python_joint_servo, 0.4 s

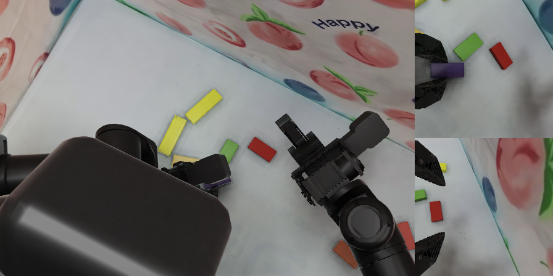R joints -13 -48 48 -111 -111 14 -53, 368 -139 132, 35 23 -91, -30 -89 -34, 81. L joints 1 25 -56 -106 30 53 24, 218 -21 19, 33 -32 -89, -69 -72 0, 29. Camera 123 -61 1168, 15 8 -99, 47 -88 0
right.servo_j([-0.230, -0.845, 0.839, -1.935, -1.930, 0.246, -0.924])
right.gripper.move(0.081)
left.servo_j([0.009, 0.433, -0.971, -1.857, 0.522, 0.928, 0.410])
left.gripper.move(0.029)

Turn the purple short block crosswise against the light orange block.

right.gripper.move(0.080)
left.servo_j([0.018, 0.447, -0.951, -1.925, 0.547, 0.980, 0.434])
left.gripper.move(0.018)
